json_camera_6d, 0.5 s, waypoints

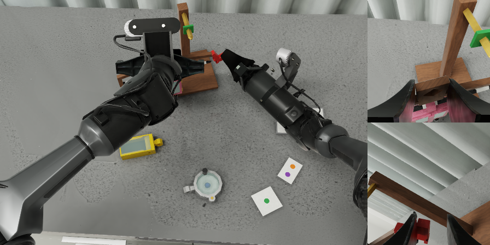R 103 -134 733, -63 -68 38, 44 9 89, 27. L -39 -126 667, 3 -41 91, 100 -2 -4, 30. Camera 715, -4 -47 -88
{"right": {"position": [0.103, -0.134, 0.733], "rotation": [0.640, -0.728, -0.246, 0.445, 0.090, 0.891], "gripper": 0.027}, "left": {"position": [-0.039, -0.126, 0.667], "rotation": [-0.031, -0.910, -0.413, 0.999, -0.016, -0.040], "gripper": 0.030}}

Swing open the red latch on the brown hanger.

{"right": {"position": [0.102, -0.136, 0.728], "rotation": [0.637, -0.726, -0.257, 0.443, 0.072, 0.894], "gripper": 0.027}, "left": {"position": [-0.034, -0.124, 0.666], "rotation": [-0.020, -0.911, -0.412, 0.999, 0.002, -0.053], "gripper": 0.000}}
